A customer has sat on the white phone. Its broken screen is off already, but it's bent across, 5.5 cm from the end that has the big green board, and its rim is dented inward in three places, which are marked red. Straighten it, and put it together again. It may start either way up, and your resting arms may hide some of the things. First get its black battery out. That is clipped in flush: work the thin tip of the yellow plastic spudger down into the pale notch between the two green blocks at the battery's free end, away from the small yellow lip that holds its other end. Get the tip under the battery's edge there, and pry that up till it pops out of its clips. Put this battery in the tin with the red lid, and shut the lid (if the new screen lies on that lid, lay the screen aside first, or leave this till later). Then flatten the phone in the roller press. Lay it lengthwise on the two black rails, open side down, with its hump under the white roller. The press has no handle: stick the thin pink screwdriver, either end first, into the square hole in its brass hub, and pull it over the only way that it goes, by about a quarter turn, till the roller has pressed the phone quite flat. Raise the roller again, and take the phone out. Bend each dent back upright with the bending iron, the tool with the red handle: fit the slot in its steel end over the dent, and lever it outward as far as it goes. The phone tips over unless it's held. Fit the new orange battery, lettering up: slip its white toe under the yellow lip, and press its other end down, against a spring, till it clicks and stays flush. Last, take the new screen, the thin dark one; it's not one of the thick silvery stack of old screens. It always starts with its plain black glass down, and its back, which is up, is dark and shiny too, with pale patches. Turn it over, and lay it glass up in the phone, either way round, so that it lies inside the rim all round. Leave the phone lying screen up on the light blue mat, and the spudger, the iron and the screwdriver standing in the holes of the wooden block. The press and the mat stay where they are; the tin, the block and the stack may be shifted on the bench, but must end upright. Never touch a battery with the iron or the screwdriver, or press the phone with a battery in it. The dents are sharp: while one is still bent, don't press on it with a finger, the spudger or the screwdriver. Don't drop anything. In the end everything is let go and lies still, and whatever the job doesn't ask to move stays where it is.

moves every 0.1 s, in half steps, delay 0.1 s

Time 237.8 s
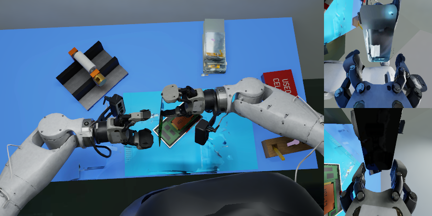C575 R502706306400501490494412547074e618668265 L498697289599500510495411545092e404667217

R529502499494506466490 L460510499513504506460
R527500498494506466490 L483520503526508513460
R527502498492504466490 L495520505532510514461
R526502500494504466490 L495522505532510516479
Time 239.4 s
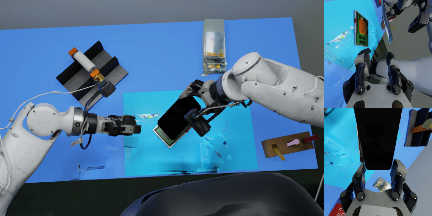C575 R524718310449586497435463566074e622649270 L487714292593537498533414461041e405664222

R509540506498504463490 L493520503532512516500
R506544503500506464490 L496520501532512516500
R502550498498506463490 L496522501530512515500
R502552498498504463490e422468541 L496520501530512513500
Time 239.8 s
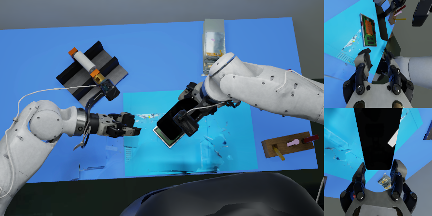C575 R526727311473596497431482570074e612645278 L486718293588548500538430439041e404663221

R500550500499504469490e425466536 L494520501532510514500
R505544505500504474490 L494520501532510514500
R505542505500502486490 L496520501530512513500e501512484
R502540502 L496520501528512513500e501514484
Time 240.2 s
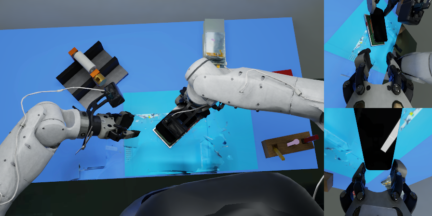C575 R526736311491600497431496572074e599641284 L484723294582557506539451422041e403663219

R505528497e483488505 L500510500517506507500
R501512496e483472507 L500510500519506507500
R505500505 L495518503528510513500
L496518499528510513500
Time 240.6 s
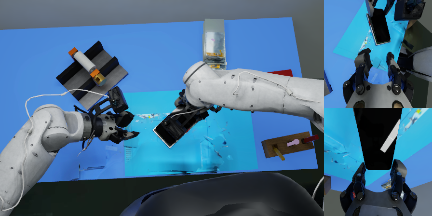C575 R526740310492600497431497572074e596640285 L484726295578562511537469413041e403665217

L498514500523508510500
Re485472506 L496512499519506509500
Re483466507 L496512501519506509500
R506498503 L496514501519508509500
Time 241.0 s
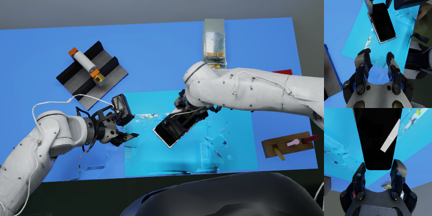C575 R526741310492600496431497573074e594638286 L483729295573566518534488407041e403666214

L498514502521508510500
L498508500511504504500
Re485476504 Le493490503
Re485478504 Le493488505
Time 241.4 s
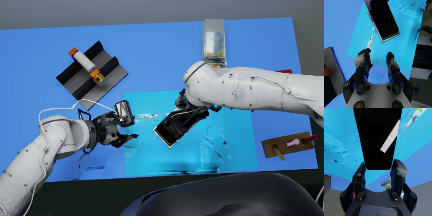C575 R527741310492600497431497573074e594636286 L483731296571567522530499405041e403667213

L498502500
hold
hold
hold
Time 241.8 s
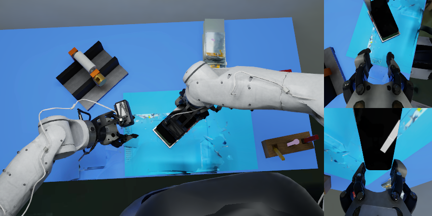C575 R527740311493600497431497572074e592634286 L482731296571567522530499405041e402665214

hold
hold
hold
hold
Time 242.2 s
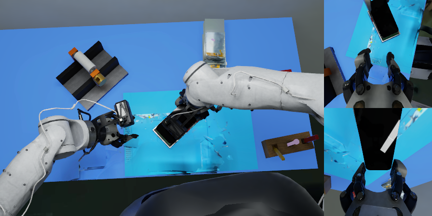C575 R527740311493600497431497572074e592634286 L482731296571567522530499405041e402665214

R498504500
R498508502
R500510502
R502512500e483488503
R502512498e481484503
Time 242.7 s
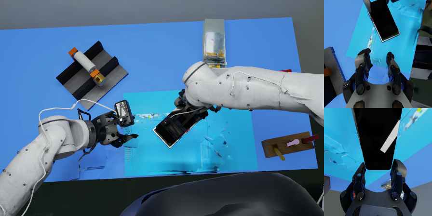C575 R526742310492600497431497573074e591634286 L482731296571567522530499405041e402665214

R506508503
R504504501
R503504496500500498490
R501504496e484490501
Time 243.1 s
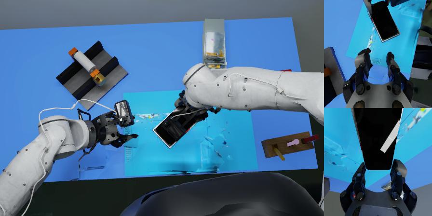C575 R527743310493600497431497572074e589632287 L482731296571567522530499405041e402665214

R498504498496500497490e477488502
R498504502
R496504501
hold
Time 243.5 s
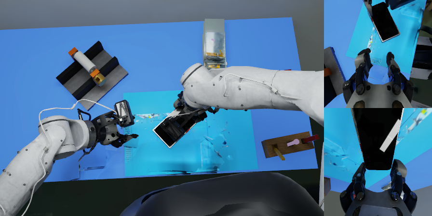C575 R526744310494600495431499572073e586631287 L482731296571567522530499405041e402665214

hold
hold
hold
R500500498
R502500498
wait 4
R500500500498500500515
R500500500498500500515
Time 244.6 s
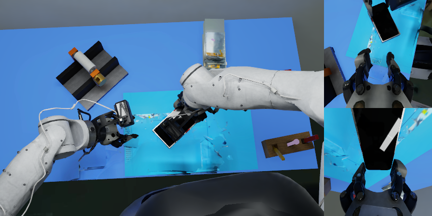C575 R526744309494600495431499572074e586631287 L482731296571567522530499405041e402665214

R500500500500500500513
hold
hold
hold
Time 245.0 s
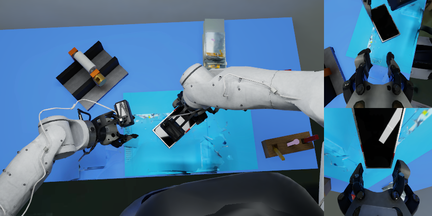C575 R526744309494600495431500572087e586630287 L482731296571567522530499405041e402665214

hold
R502478502
R503454505
R503442507
R501440506
R499464504
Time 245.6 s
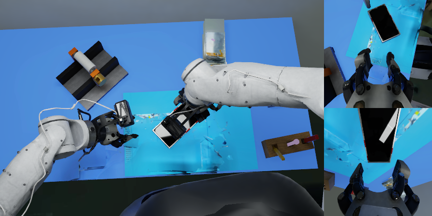C575 R527736309494600494431500573087e588626287 L482731296571567522530499405041e402665214

R497486504e494482499
Re492488499
hold
hold
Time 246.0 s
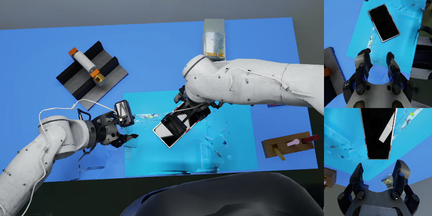C575 R527733310494600495431500573087e588622286 L482731296571567522530499405041e402665213

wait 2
R521480510 L478480488
R542460517 L455460478
R556448528 L446450474
R554448526 L447450475
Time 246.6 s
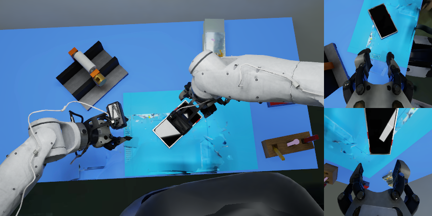C575 R532728312494600494431500572087e592619285 L476726293571567522531499405041e398661210

R554450526e530452481 L448448473
R553450525e524448480 L448448473
R545460522 L470468485
R528474515 L492490497
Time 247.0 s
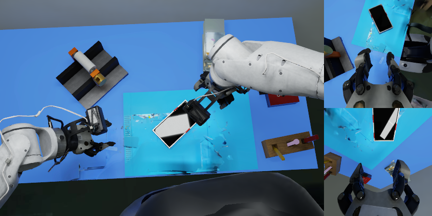C575 R542718316494600494431500572087e599611281 L466717288571567522531499405041e393652203

R519484507 L504498499
R515488507e485466491 L504498499e497488506
R513490506e477460492 L504498499e497488506
R519488509
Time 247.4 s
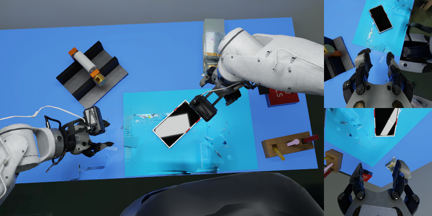C575 R545715318493600494431500573087e600607280 L466716287571567522530499405041e392650202

R515490507
R511490504e485474493
R510492504e475470494
R509496506
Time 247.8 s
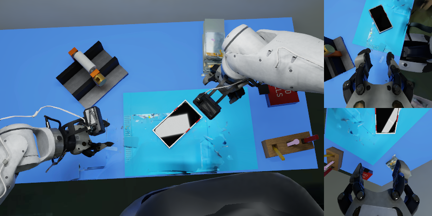C575 R547713318493600494431500573087e598603278 L466716287571567522530499405041e392650202

R506500503
hold
hold
hold
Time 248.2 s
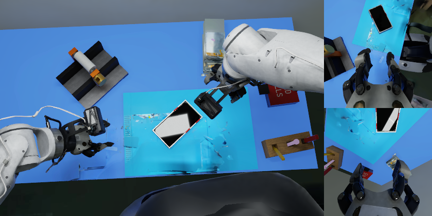C575 R548713319494600494431500573087e596601278 L466716287571567522530499405041e392650203

hold
hold
hold
hold
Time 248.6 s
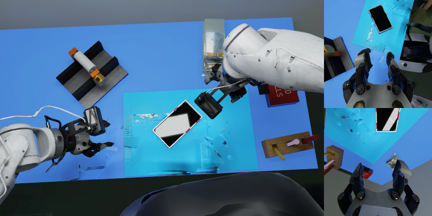C575 R548713319494600495431500573087e596601278 L466716287571567522530499405041e392650203

hold
hold
hold
hold
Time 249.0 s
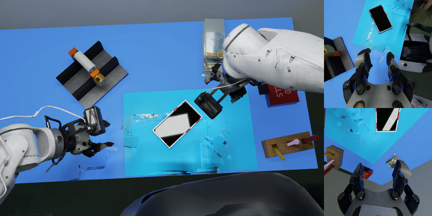C575 R548713319494600495431500573087e596601278 L466716287571567522530499405041e392650203

hold
hold
hold
hold
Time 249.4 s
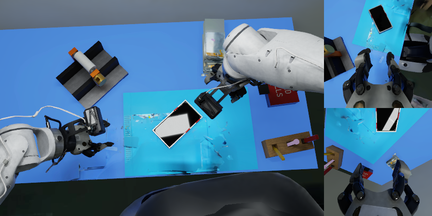C575 R548713319494600495431500573087e596601278 L466716287571567522530499405041e392650203

done
